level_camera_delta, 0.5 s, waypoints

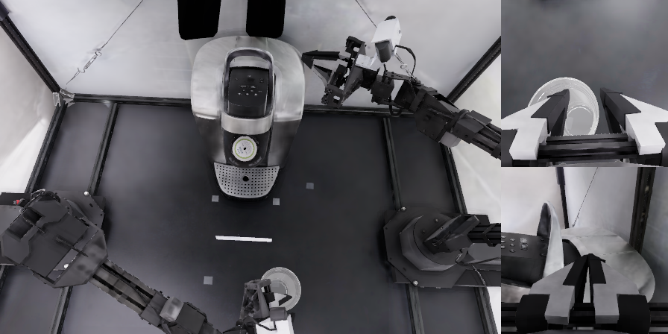R 125 505 484, -91 0 41, 41 4 91, 0. L 95 774 42, 74 59 33, 18 30 -94, 31. Camera 878, 2 90 44, 100 -2 0

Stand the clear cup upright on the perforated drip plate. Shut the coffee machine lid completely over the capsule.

R417507536506475508500 L505491500501499497501
